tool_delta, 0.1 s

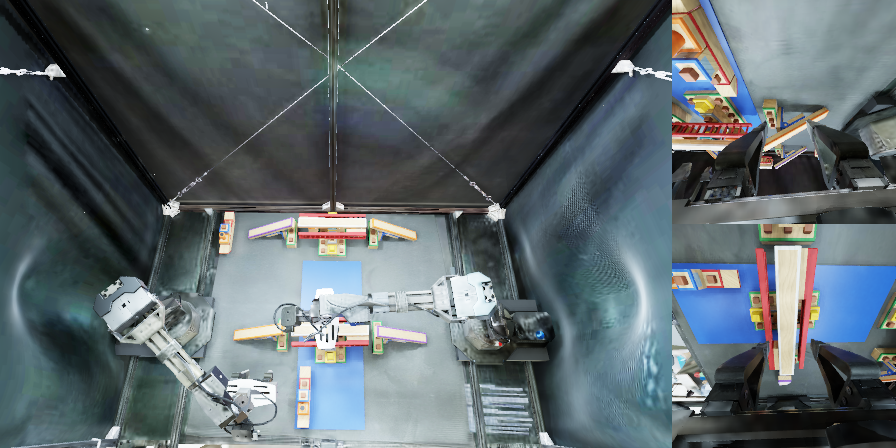R -13 1072 226, 0 100 2, -2 -2 100, 53. L -203 1117 106, 10 90 42, -100 10 2, 52. Camera 1233, 1 89 45, 100 -1 0

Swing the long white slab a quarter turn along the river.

R497498503501500501501 L502511495500503501501
